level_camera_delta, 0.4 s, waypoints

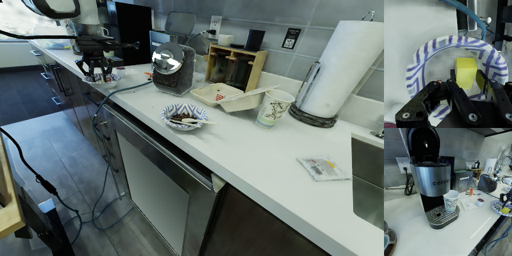R -383 257 681, -4 100 6, -76 1 -65, 39. Camera 282, 5 56 82, 100 -10 0

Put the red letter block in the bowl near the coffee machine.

R523425483500501501499
